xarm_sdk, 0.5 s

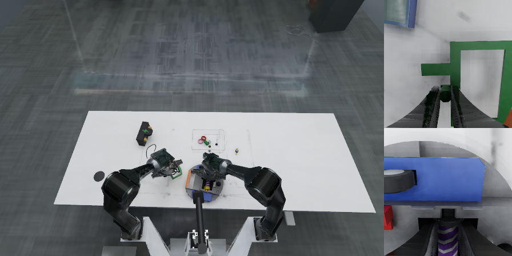R 220 -53 40, -1 -1 -100, -19 -98 1, 19. L 249 158 56, 8 6 -99, 50 -87 -1, 11. Camera -110 8 1059, 53 2 -85, 1 -100 -2
right.set_servo_cartesian([219.8, -53.4, 40.5, 179.4, 0.7, -11.2])
right.set_gripper_position(170)
left.set_servo_cartesian([248.9, 157.7, 55.6, -179.2, -6.0, 29.8])
left.set_gripper_position(98)

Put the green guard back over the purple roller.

right.set_servo_cartesian([219.8, -53.4, 40.5, 179.6, 0.5, -11.4])
right.set_gripper_position(0)
left.set_servo_cartesian([249.3, 154.8, 60.1, -180.3, -5.8, 30.0])
left.set_gripper_position(0)
